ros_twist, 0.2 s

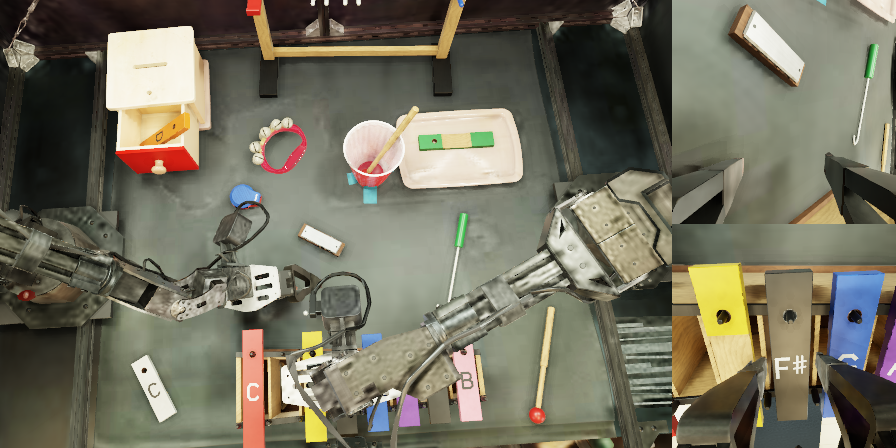R -215 6 133, 0 1 -100, 0 -100 -1, 39. L -64 62 47, 16 -73 -67, -4 -68 73, 59. Camera -201 6 854, 28 0 -96, -6 -100 -1

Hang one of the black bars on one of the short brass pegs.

right_twist: {linear: {x: 0.002, y: 0.001, z: 0.002}, angular: {x: 0.01, y: 0.01, z: 0.00}}
right_gripper: {position: 0.038}
left_twist: {linear: {x: 0.000, y: 0.000, z: 0.000}, angular: {x: 0.00, y: 0.00, z: 0.00}}
left_gripper: {position: 0.059}
